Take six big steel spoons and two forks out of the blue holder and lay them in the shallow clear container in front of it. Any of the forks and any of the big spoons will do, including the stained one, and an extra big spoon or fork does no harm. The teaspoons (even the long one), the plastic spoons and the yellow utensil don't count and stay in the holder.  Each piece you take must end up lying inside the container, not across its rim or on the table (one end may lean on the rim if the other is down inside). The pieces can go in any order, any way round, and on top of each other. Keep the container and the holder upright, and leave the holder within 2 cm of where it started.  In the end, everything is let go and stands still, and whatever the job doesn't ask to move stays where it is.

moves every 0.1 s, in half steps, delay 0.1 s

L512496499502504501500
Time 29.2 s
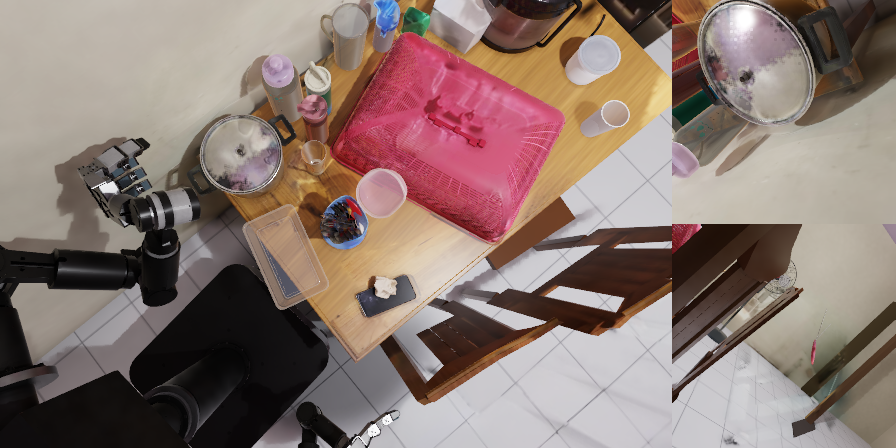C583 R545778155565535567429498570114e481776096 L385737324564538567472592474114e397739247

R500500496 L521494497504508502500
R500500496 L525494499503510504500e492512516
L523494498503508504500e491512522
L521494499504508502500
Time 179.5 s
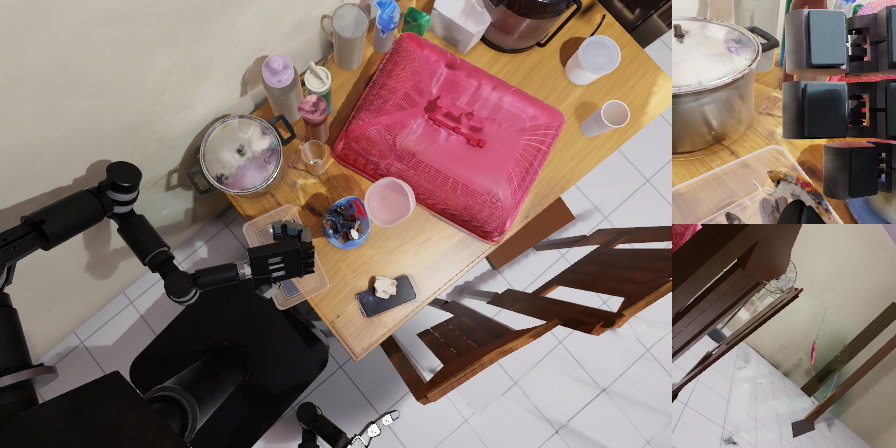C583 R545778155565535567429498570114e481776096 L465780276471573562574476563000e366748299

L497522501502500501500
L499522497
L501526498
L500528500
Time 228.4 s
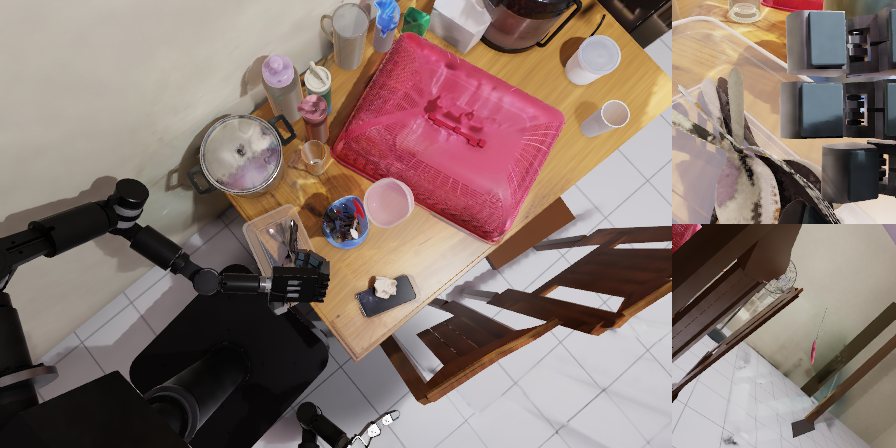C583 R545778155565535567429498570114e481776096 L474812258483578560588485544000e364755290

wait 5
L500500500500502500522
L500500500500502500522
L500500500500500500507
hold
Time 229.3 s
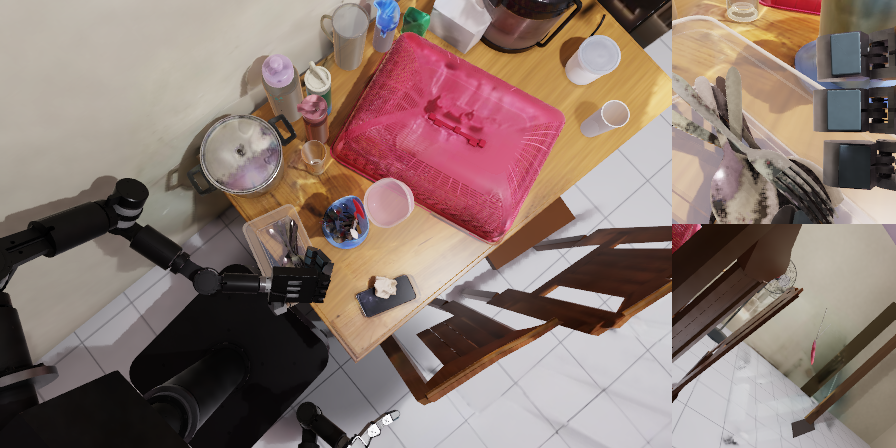C583 R545778155565535567429498570114e481776096 L474812258484578560589485544023e364755291

hold
hold
hold
L496496498
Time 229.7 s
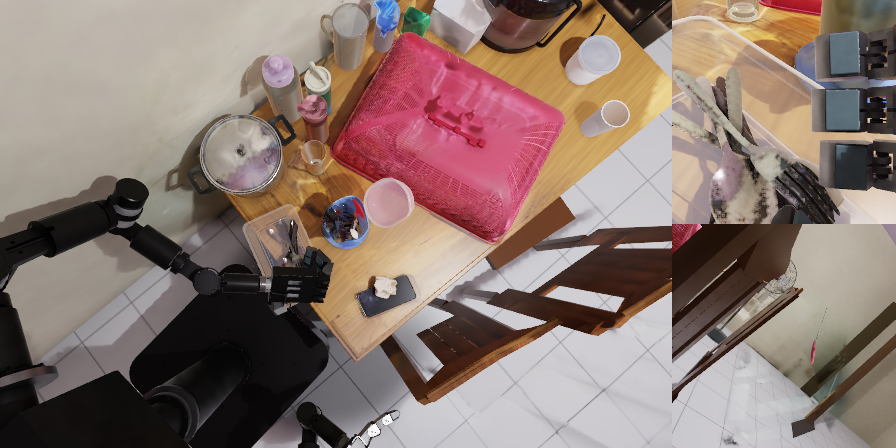C583 R545778155565535567429498570114e481776096 L474812258483578560589485544022e364755291

L495494496
L497460496496492494500
L496426498493484488500
L500424500488480483500
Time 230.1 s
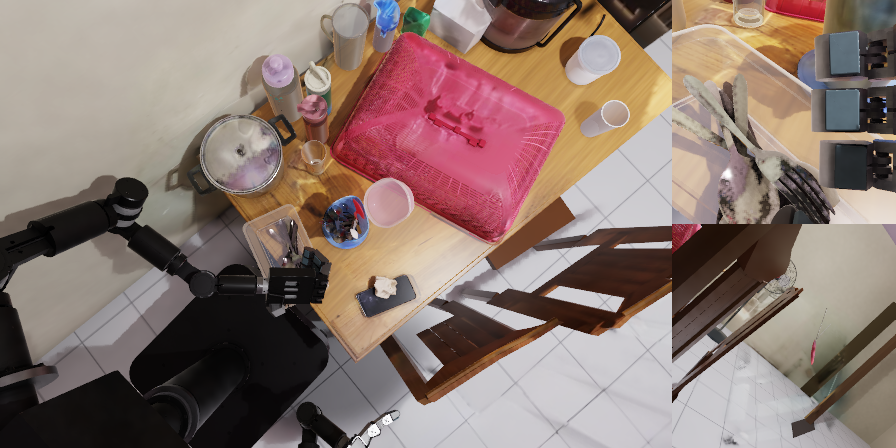C583 R545778155565535567429498570114e481776096 L473806257484580558586483547022e363755291

L505430503487478480500
L509446504487476480504
L513458504485476480500
L515458505487476480500
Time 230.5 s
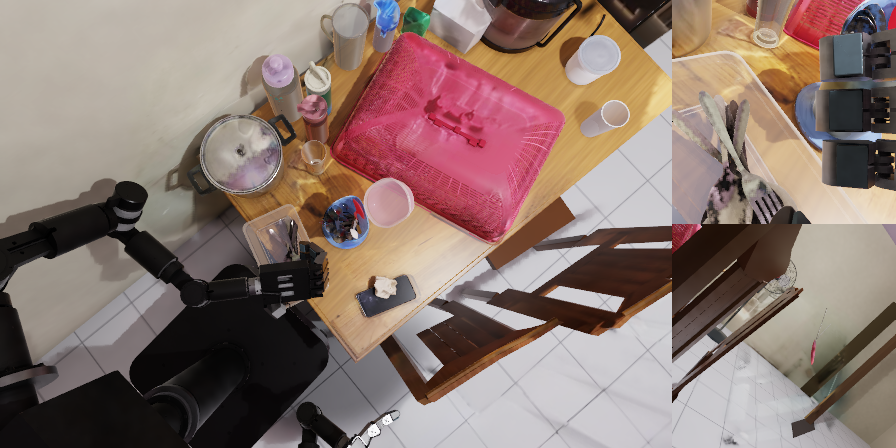C583 R545778155565535567429498570114e481776096 L475792258487587547574477563026e363758287

L516456508487476480500
L527450518487476480509
L539442526489478481509
L551436536491484487513
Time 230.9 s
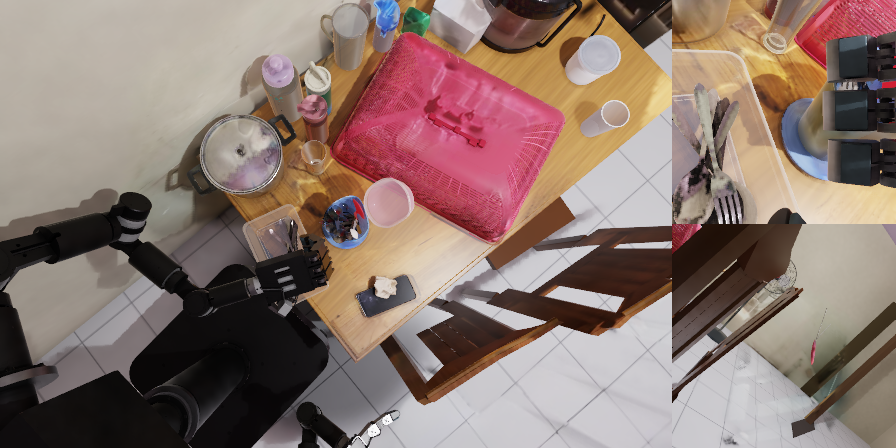C583 R545778155565535567429498570114e481776096 L480782261493593536557475578034e365760281

L560436545495490491511
L556444541496492494513
L548452534495494496510
L535464524
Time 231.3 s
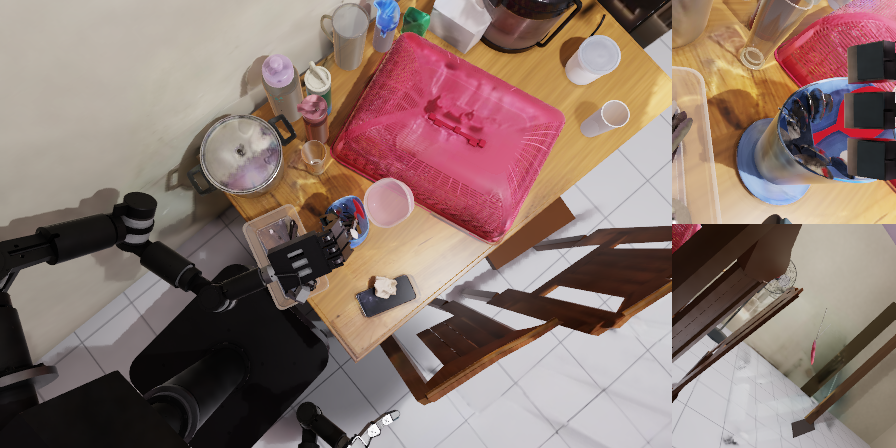C583 R545778155565535567429498570114e481776096 L491769270496595531549474583057e373755279

L523476516499498497500
L512488508
L502496501
hold
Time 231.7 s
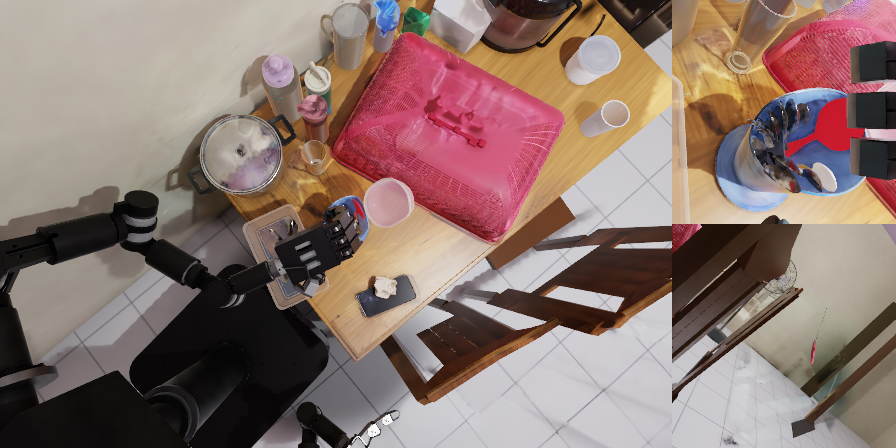C583 R545778155565535567429498570114e481776096 L496765273497595530547475584058e377753279

hold
L495508511500494500500
L491514518500486500500
L488514521500484500500
L489510514501488498500
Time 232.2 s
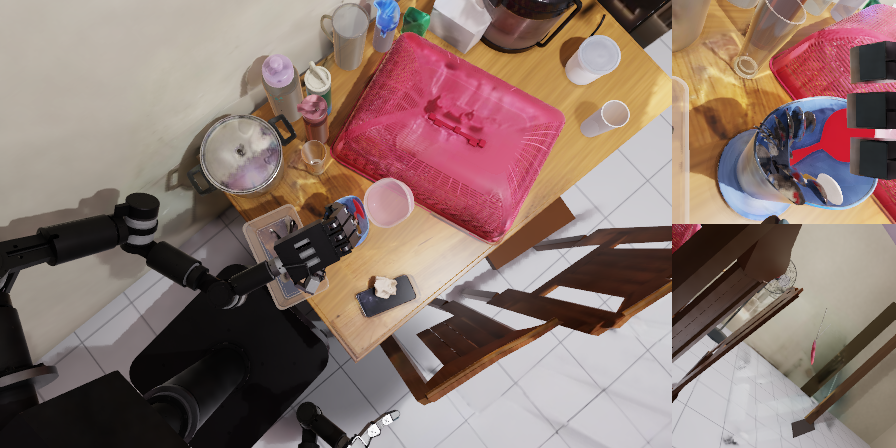C583 R545778155565535567429498570114e481776096 L494766275495595530542474587058e377753278

L490512515501488498500
L489514519500486500500
L488514521500486500500
L490510515500488500500
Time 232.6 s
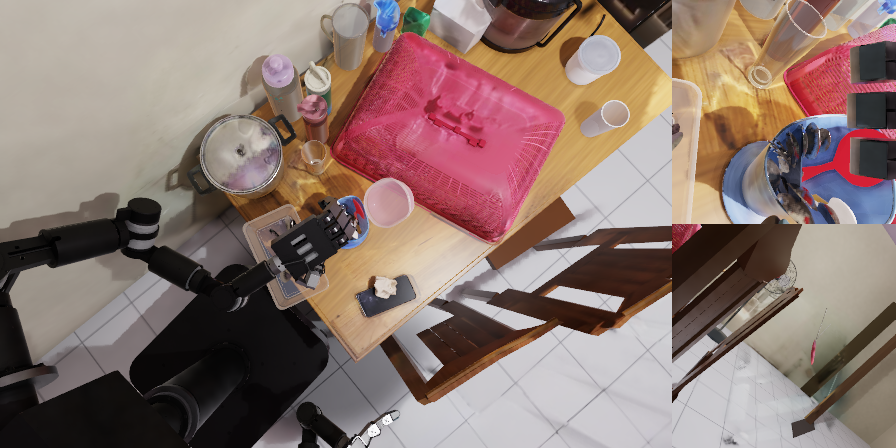C583 R545778155565535567429498570114e481776096 L492769279493595530533474591058e377754275

L490510515500488500500
L489512517501486498500
L488514521501484498500
L490512515500488500500
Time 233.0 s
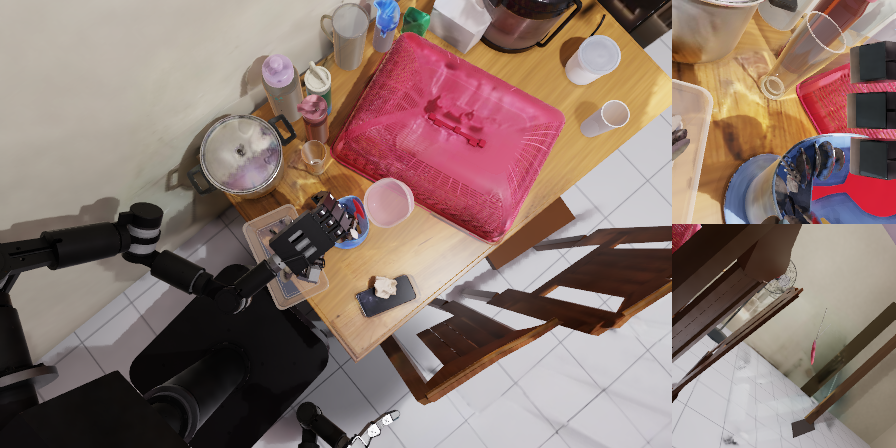C583 R545778155565535567429498570114e481776096 L490772283491595529523473594058e378755272

L490512515500488500500
L489512519500486500500
L488512521500484500500
L490510515501488498500
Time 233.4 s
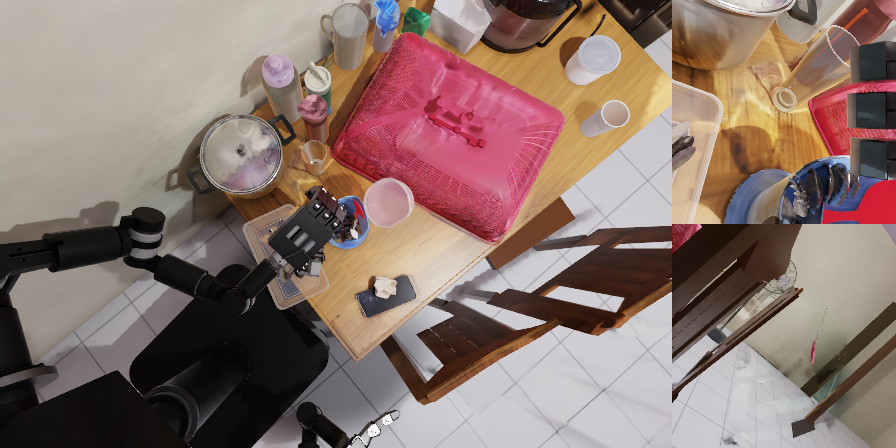C583 R545778155565535567429498570114e481776096 L488774287488595528513474596058e379755269

L490512515501488498500
L491514518500486500500
L492514516500488500500
L492512512500492500500
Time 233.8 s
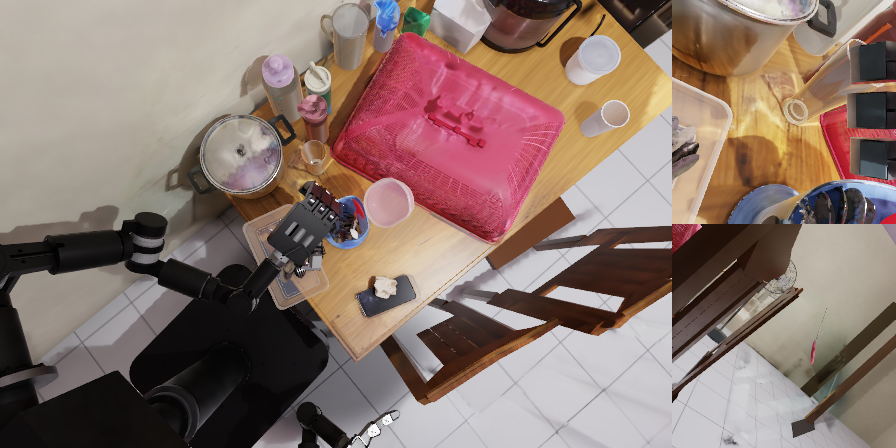C583 R545778155565535567429498570114e481776096 L485778291485595527504473596058e380754266

L498512508
L505516504500496500500
L505514503
L505510503500502500500
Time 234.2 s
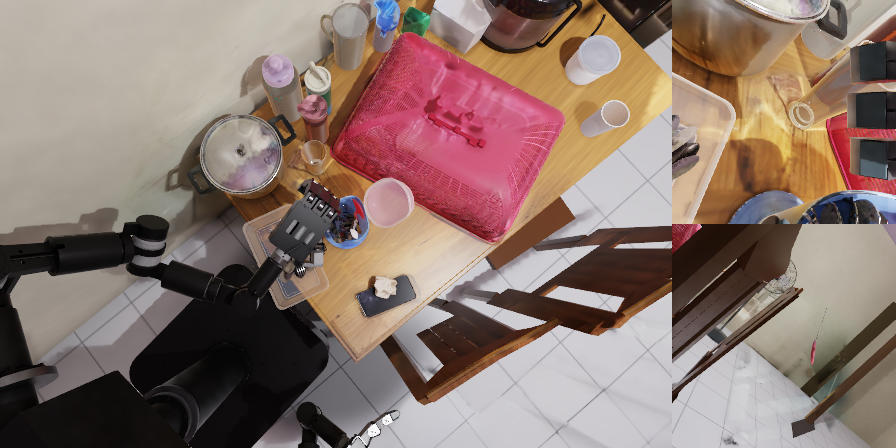C583 R545778155565535567429498570114e481776096 L485781293484595526500473596058e381753264

L507510504500508500500
L509508504503508499500
L507508504503506499500
L505506503500506500500
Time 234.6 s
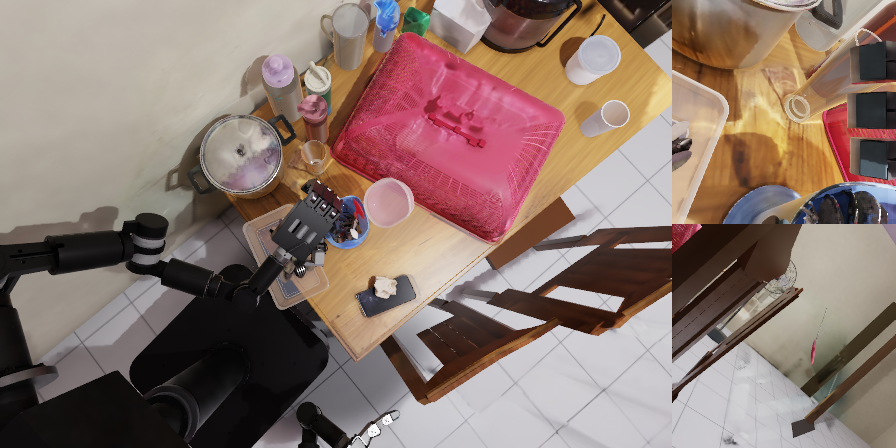C583 R545778155565535567429498570114e481776096 L487782293486595527504473596058e381754266

L507504504500506500494
L507504504502506501494
L505502503
L505502503500504500500
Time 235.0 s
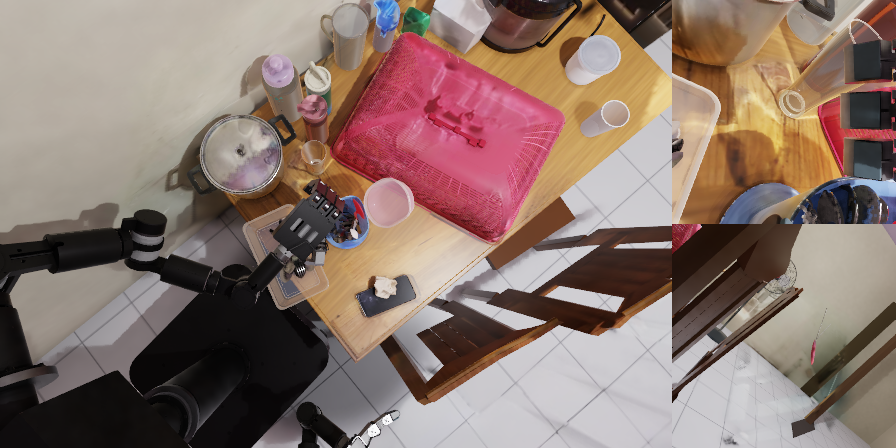C583 R545778155565535567429498570114e481776096 L488783294487595529508472596052e380754268

L505502503500506500500
L504502502
L504502502500504500500
L505500503
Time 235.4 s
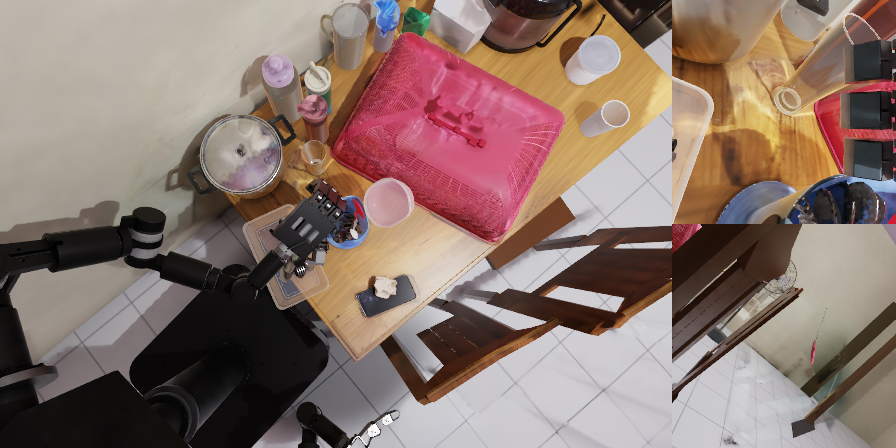C583 R545778155565535567429498570114e481776096 L490784294488595529511472595052e380754269

L504502502502504501500
L504500500
L503502504500504500500
L506500501500506500500
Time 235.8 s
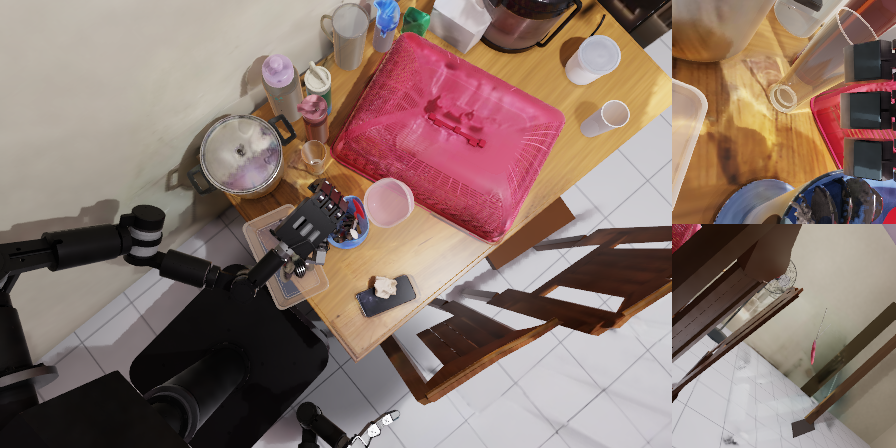C583 R545778155565535567429498570114e481776096 L490784294489595530514471595052e379754271

L505500503
L504500502501504498500
L504502502
L503502504502504501500
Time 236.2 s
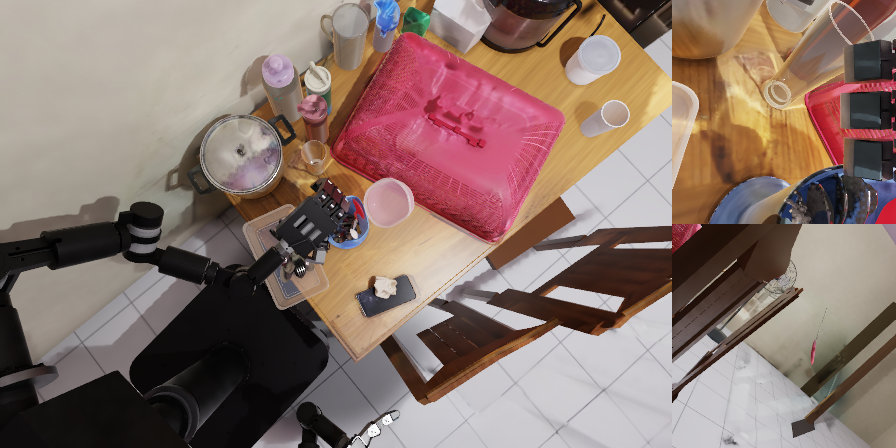C583 R545778155565535567429498570114e481776096 L492784295490595531517471594052e378754273

hold
hold
hold
hold
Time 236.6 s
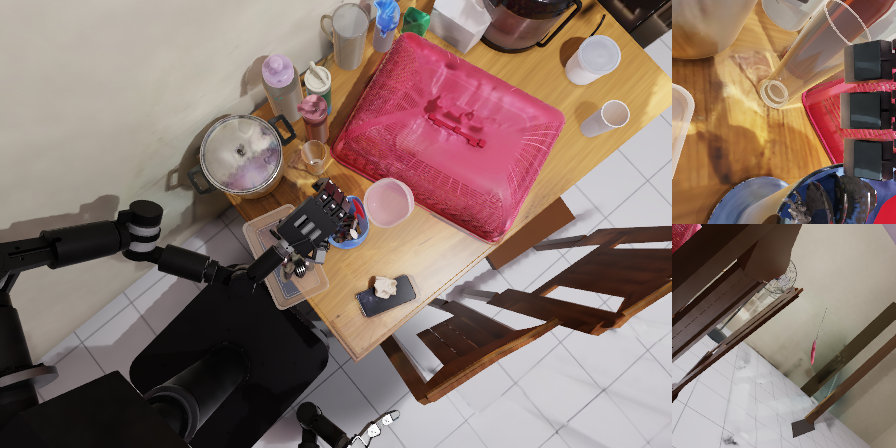C583 R545778155565535567429498570114e481776096 L492784295491594532518471594052e378754273

hold
L504502502498498495490
L504504502498498490490
L502504505498498490500
L503504504497498492500
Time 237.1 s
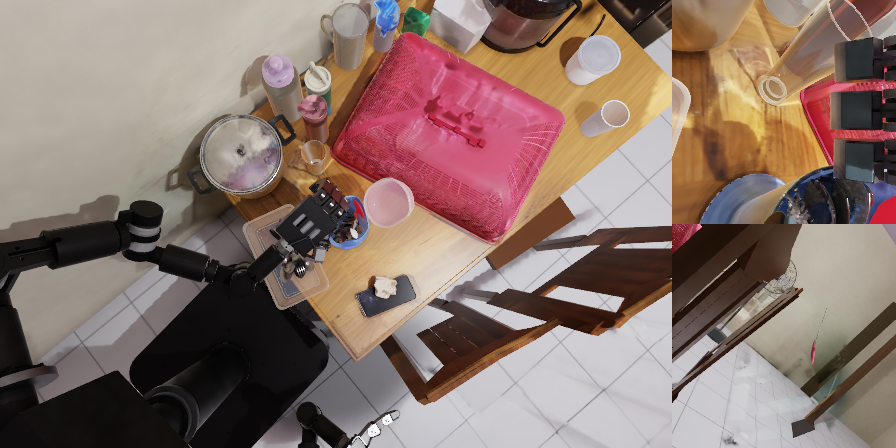C583 R545778155565535567429498570114e481776096 L493785296495595530516471594042e378754273

L502504505499498493500
L503502504
L502500501500500496494
L503502499497504492494
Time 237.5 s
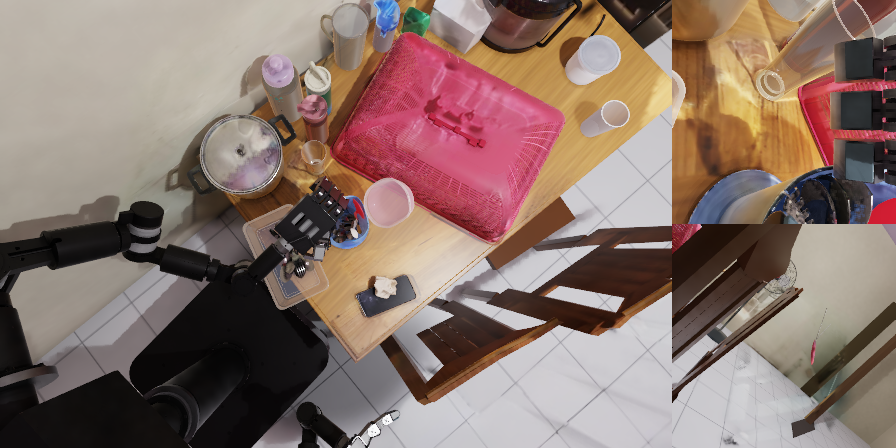C583 R545778155565535567429498570114e481776096 L493785296499596529514471595038e378754273

L504502500497504492500
L504502502499502493500
L502502501499504497494
L503502499500506500494
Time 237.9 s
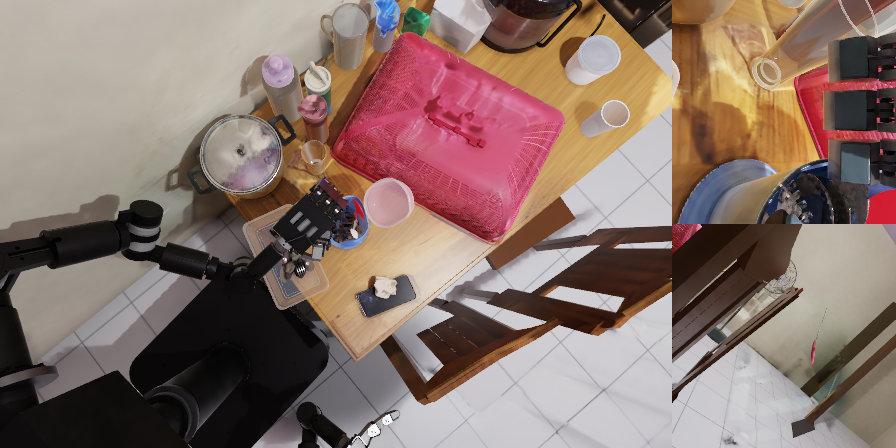C583 R545778155565535567429498570114e481776096 L494785296505596527514472595032e377754274

L504504500500508500500
L504502500498508499500
L503502499498506499500
L503504499498506499500
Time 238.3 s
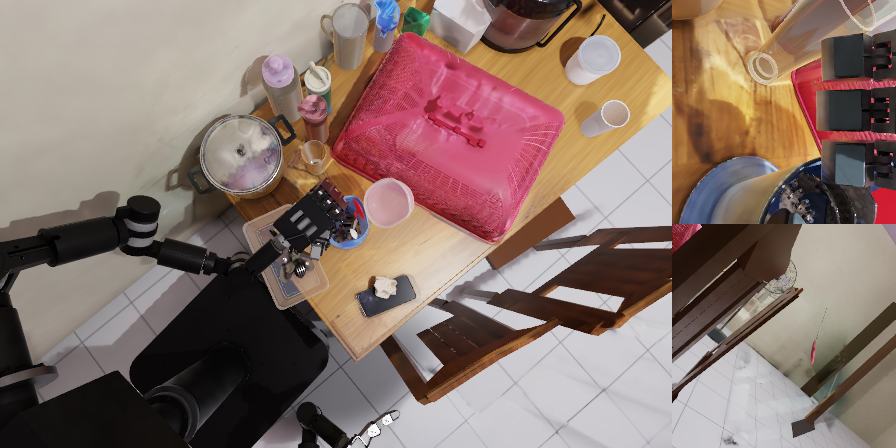C583 R545778155565535567429498570114e481776096 L495786296507596526519473594029e376754277

hold
hold
hold
hold
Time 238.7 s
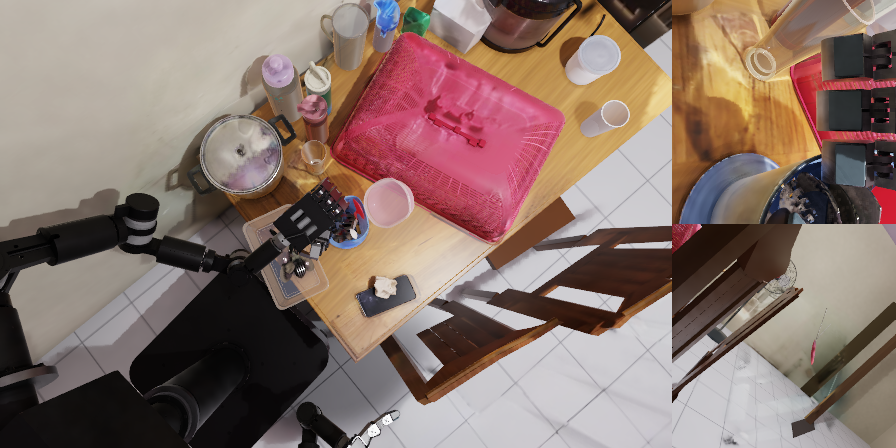C583 R545778155565535567429498570114e481776096 L495787296508596526521473594029e375754278

hold
L502502501501502503491
L504504502501504507491
L501506503501502507500
L501506503501502507500
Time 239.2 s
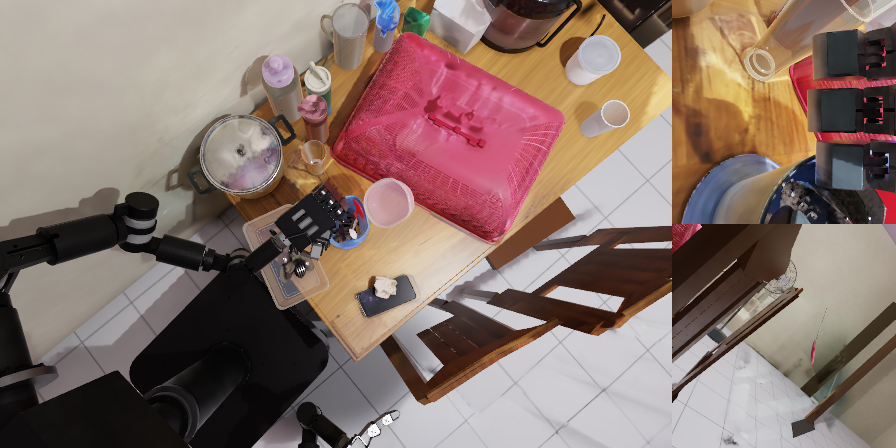C583 R545778155565535567429498570114e481776096 L495787296505596526523473593020e375754279

L502504501501502507500
L502504501501502507500
L502506501501502507500
L502506501499502506500
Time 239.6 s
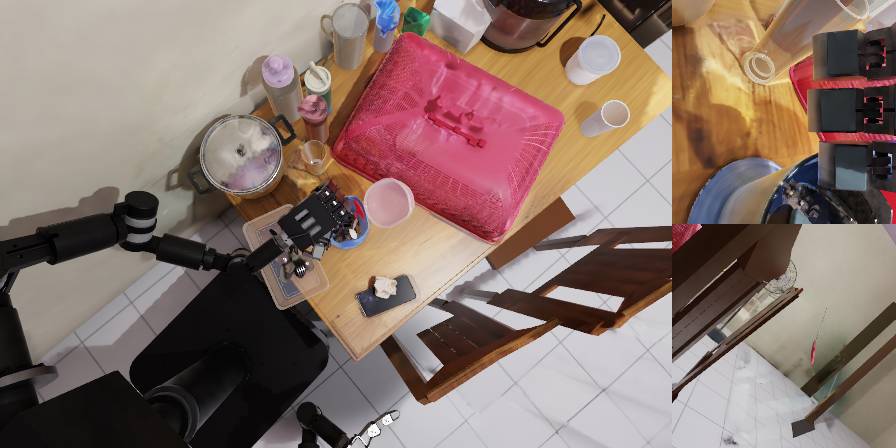C583 R545778155565535567429498570114e481776096 L496787296501596527526473593020e376753280

L502504501499502506500
L504504502501502507500
L502504501
L501502498500508504492
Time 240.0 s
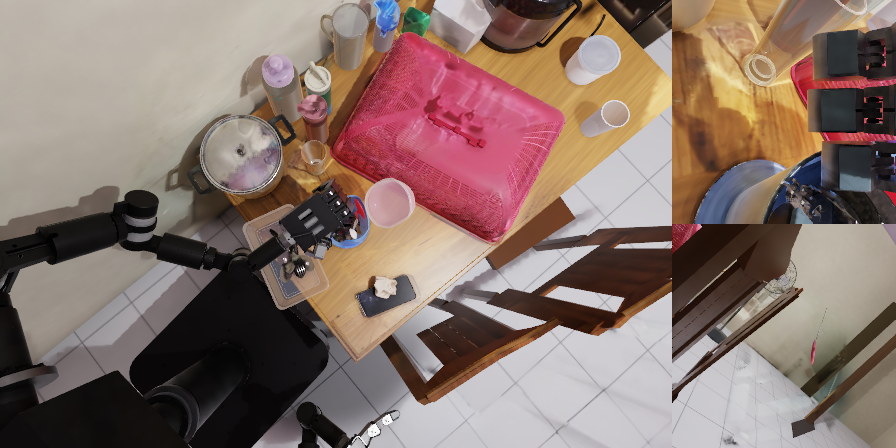C583 R545778155565535567429498570114e481776096 L496788296497596528528474592020e376753280

L502500496499514506492
L501502498498514508500
L501502498501512507500
L501500498501506503500
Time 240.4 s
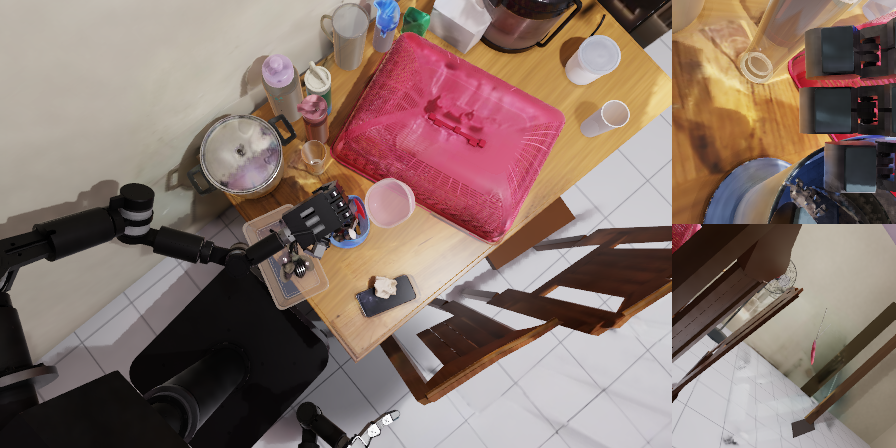C583 R545778155565535567429498570114e481776096 L496789296495596527537476590012e374752284

hold
hold
hold
L503502499496506498500
L504506497494508499500
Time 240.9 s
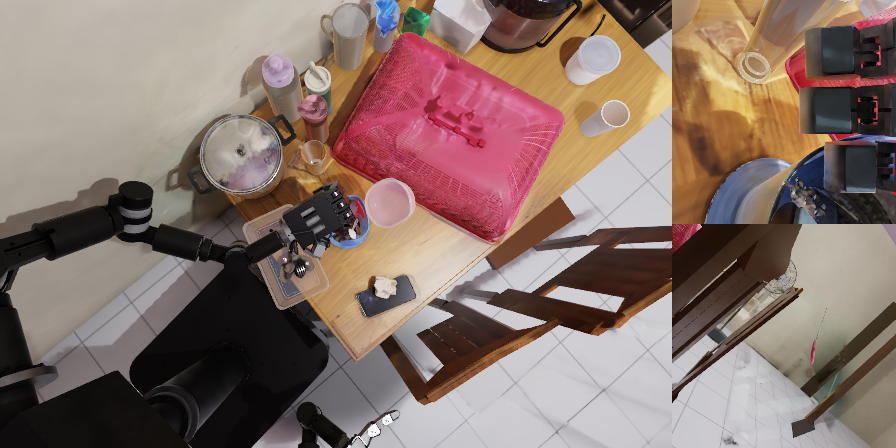C583 R545778155565535567429498570114e481776096 L496789296495596527539477589012e374752286

L503506499494508499500
L502504496495508497500
L502504496496508498500
L504504497496506498500
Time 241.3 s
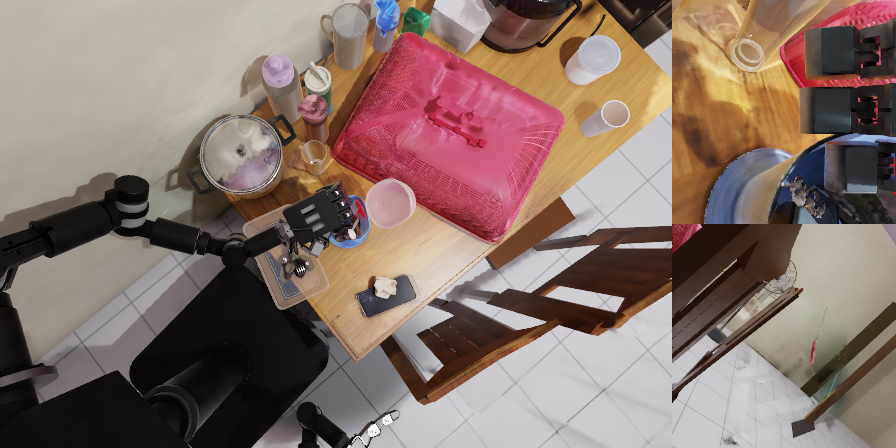C583 R545778155565535567429498570114e481776096 L497789295499597523544480588012e372751289

L501504498
L501502498499506502500
L502502496498508504500
L502502496498508504500
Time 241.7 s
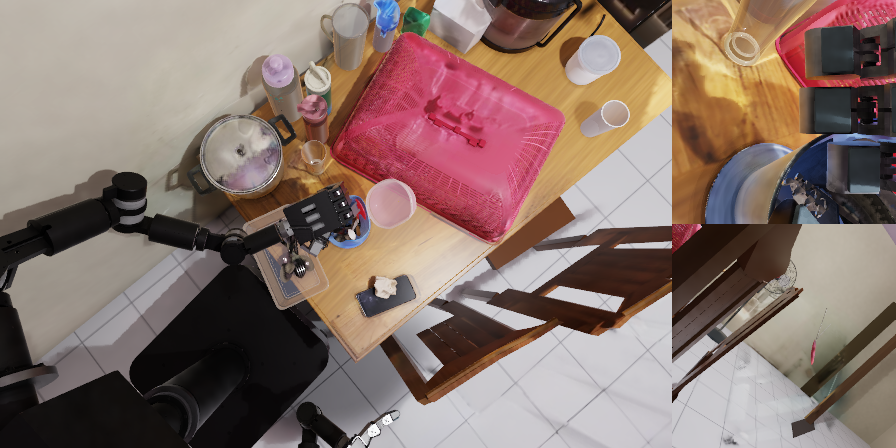C583 R545778155565535567429498570114e481776096 L498789295500598522547481586012e371750291

L502502496496508503500
L503502495496508503500
L503502495498508504500
L503502495498508504500
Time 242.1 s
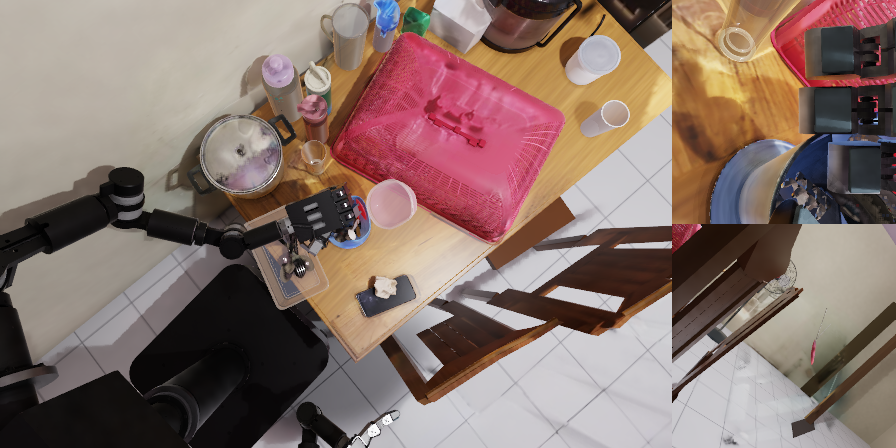C583 R545778155565535567429498570114e481776096 L498789294499598521553483583012e371749294

L503502495498508504500
L503502495498508504500
L500502496
hold
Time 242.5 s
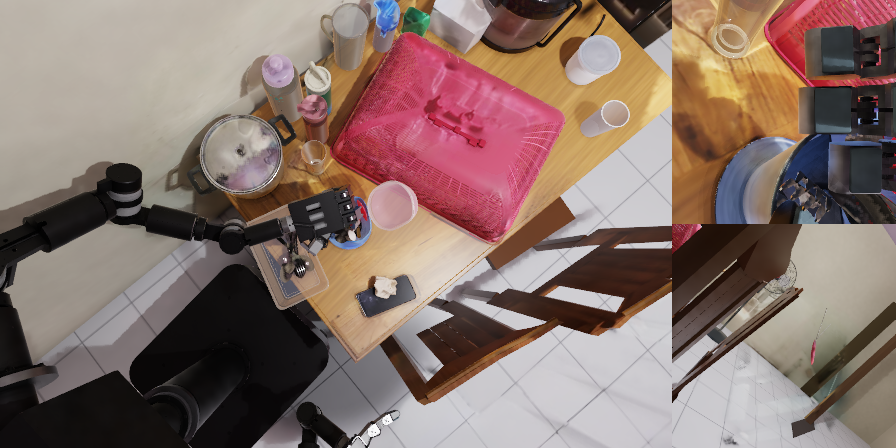C583 R545778155565535567429498570114e481776096 L499789293497598520557485580012e370747296

hold
hold
hold
L497502501498496499500
L493502501500492500500
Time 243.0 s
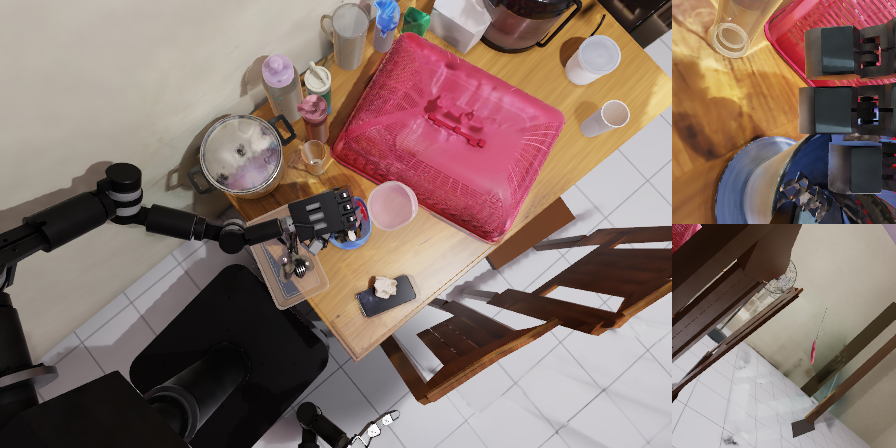C583 R545778155565535567429498570114e481776096 L499790293497598520557485581012e370748296

L493502501497494501489
L494504499494498499489
L494508499490496497500
L493510501487494498500
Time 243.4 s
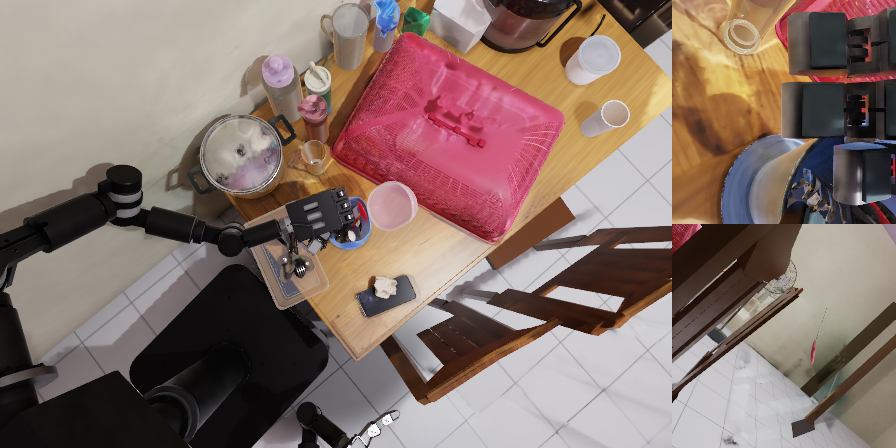C583 R545778155565535567429498570114e481776096 L497790293497599516554488583000e370749295

L496506500494496499500
hold
L495490497
L490480497
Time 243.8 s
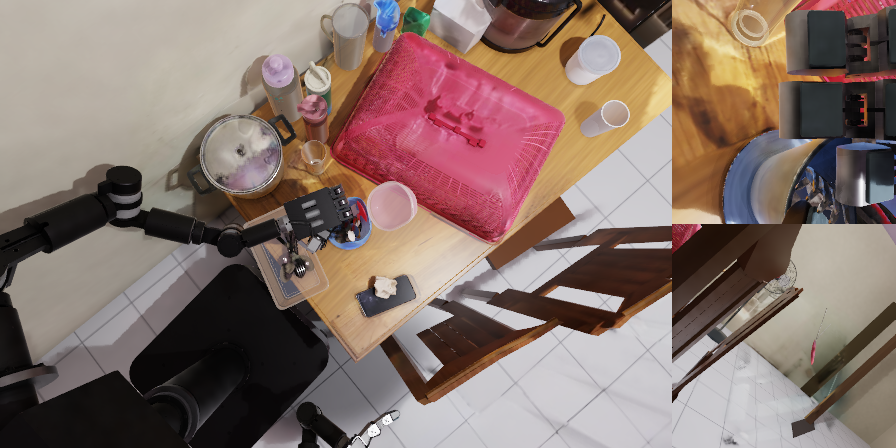C583 R545778155565535567429498570114e481776096 L496791293498599512552491585000e369749295

L486472497497498501500
L484464497496496500500
L487470496496494498500
L489476499496492498500
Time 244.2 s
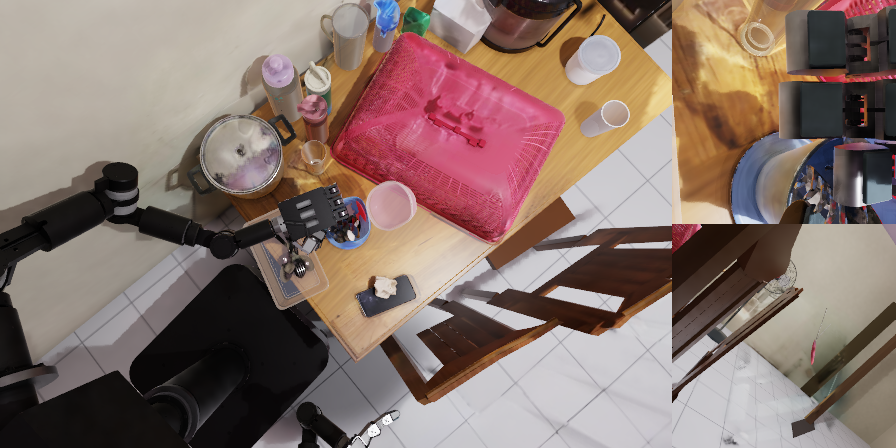C583 R545778155565535567429498570114e481776096 L493785292497599511550492586000e367749296

L487474498496492500500
L487472496496492500500
L495484497
hold
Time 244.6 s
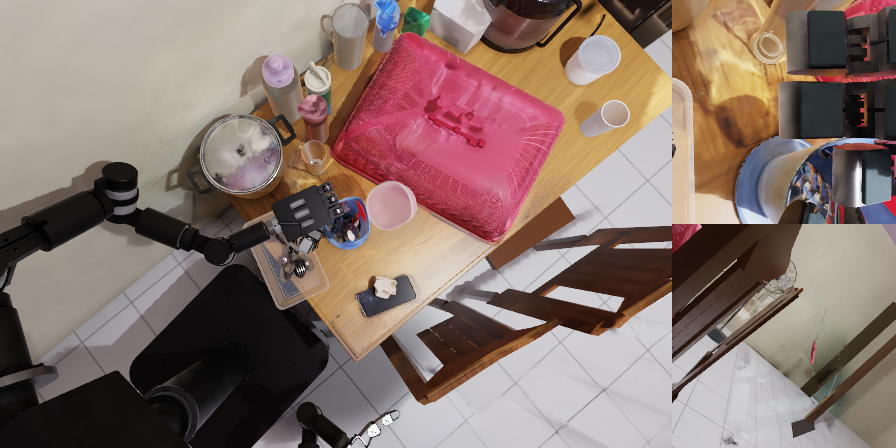C583 R545778155565535567429498570114e481776096 L490780292497600509546494589000e367749297

hold
hold
hold
hold
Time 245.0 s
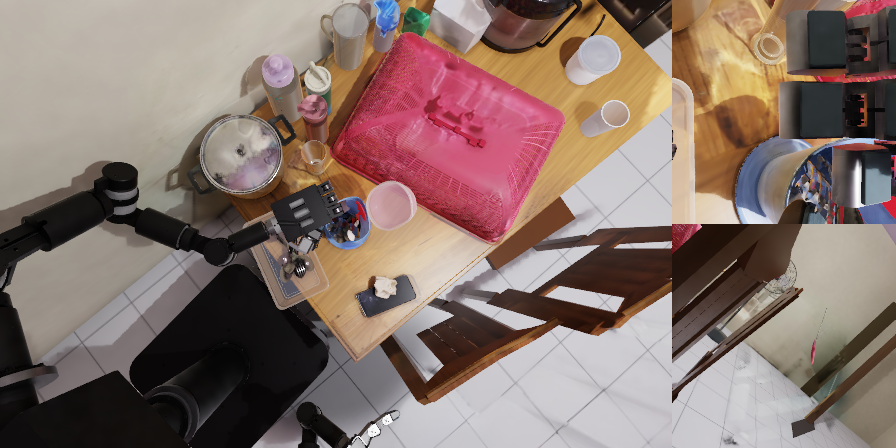C583 R545778155565535567429498570114e481776096 L490780292497600508545494589000e367749297

hold
L505502494502504505500
L511504487502508510500
L513502486501506507500
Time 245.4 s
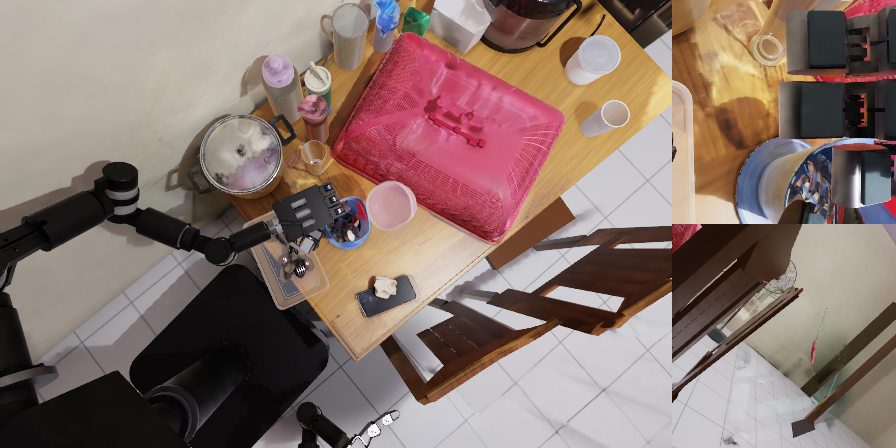C583 R545778155565535567429498570114e481776096 L491780291494599509547495588000e368749297

L511506487501506507500
L510508489503506508500
L511508492503506508500
L508506493501506507500
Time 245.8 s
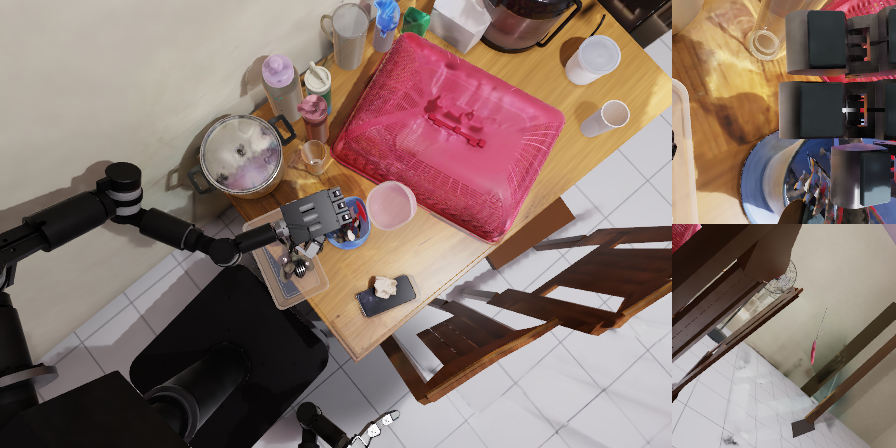C583 R545778155565535567429498570114e481776096 L493781289488599511551496586000e371747296

L507506495500504504500
L507508495500504504500
L507508495502504505500
L506506496
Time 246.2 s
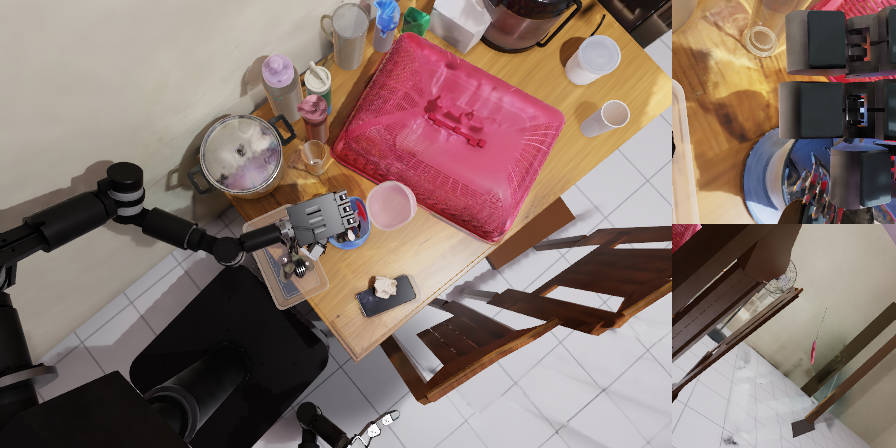C583 R545778155565535567429498570114e481776096 L495783288485598513554498584000e373745296

L506506496501502503500
L504506497500504504500
L504504497
hold
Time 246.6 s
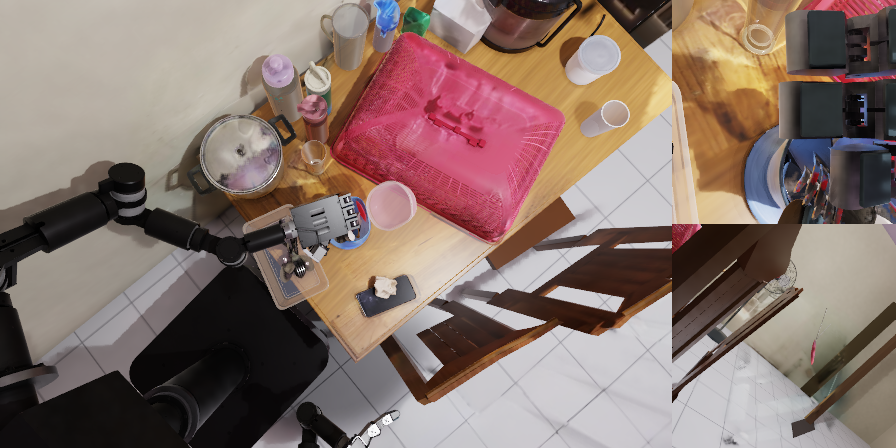C583 R545778155565535567429498570114e481776096 L496784287482597514556499583000e375744295

L500502500502500501514
L499502502504498500514
L500502504506496501506
L498504504504496500500
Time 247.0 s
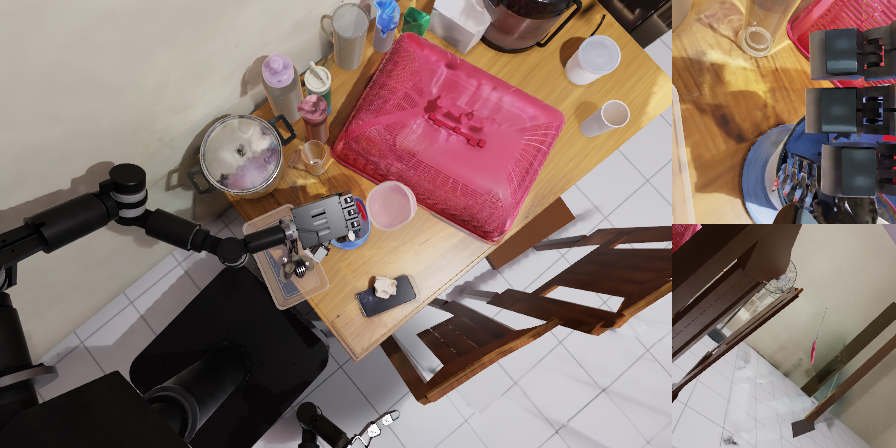C583 R545778155565535567429498570114e481776096 L496784288482597516555497583015e375744295

L499504502504496500500
L498504504506496501500
L498502504
L498502504504498500500
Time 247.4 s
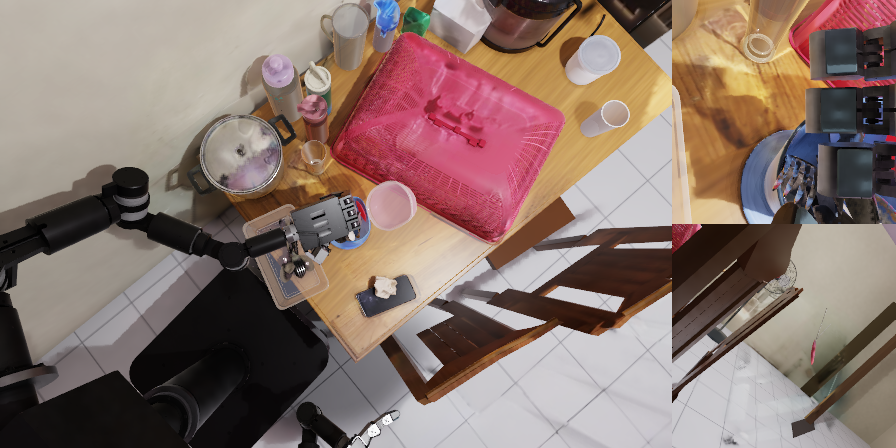C583 R545778155565535567429498570114e481776096 L496785288482597518553494584015e376745293

L498504504505496498500
L498504504504496500500
L498504504506496501500
L499504502504496500500
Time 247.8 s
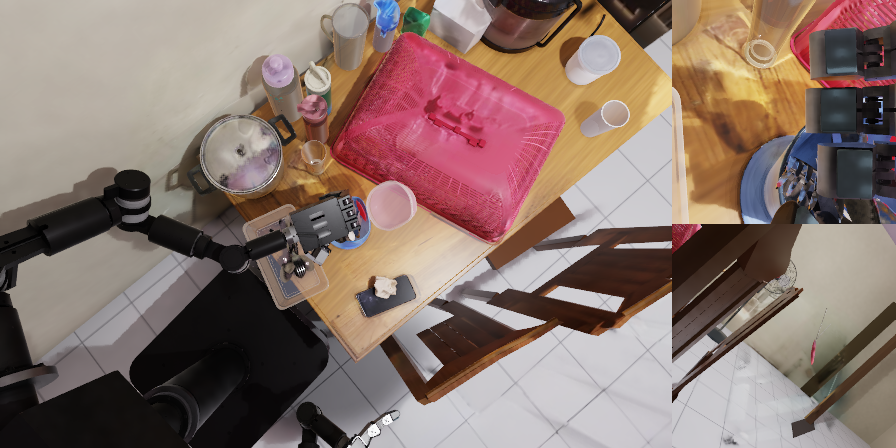C583 R545778155565535567429498570114e481776096 L496785289482596521551491586015e376746291

L499502502504498500500
hold
hold
hold
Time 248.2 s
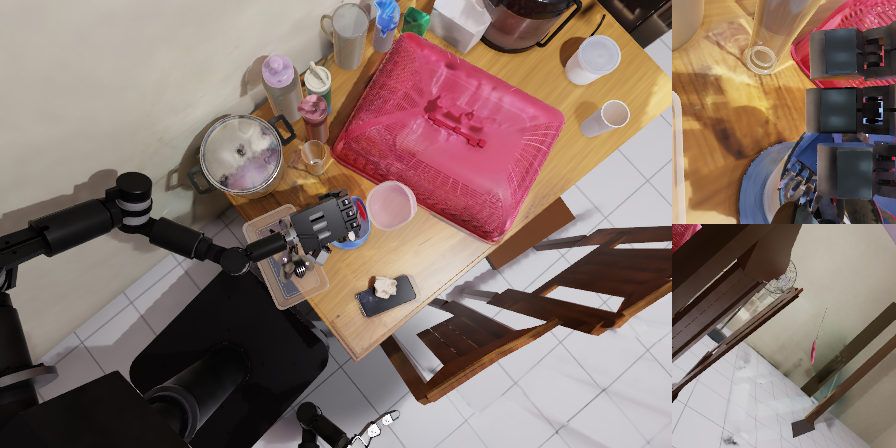C583 R545778155565535567429498570114e481776096 L496786289482595524550488586015e377746290

hold
L496498505502496496500
L493496510506494492500
L493496510508494493500
L494496508508496493500
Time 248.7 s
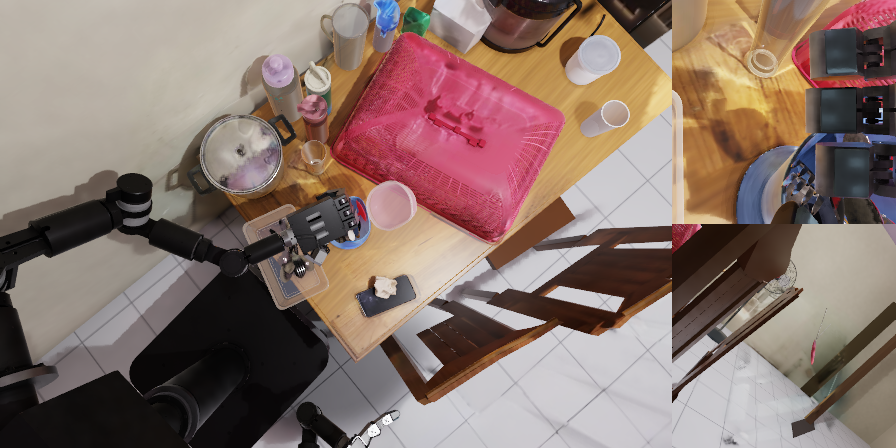C583 R545778155565535567429498570114e481776096 L495785290484595525547485587015e376747290

L496496509505496494500
L498496504
L496502503498498499500
L496506503496500500500
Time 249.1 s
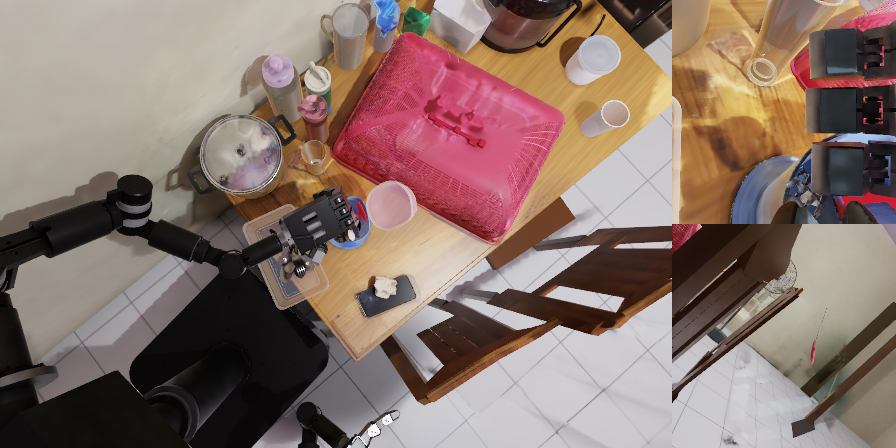C583 R545778155565535567429498570114e481776096 L494785292486595527544481588015e375748289

L496506503493500501500
L498506504493500501500
L499506502496500500500
L497504501496500500500
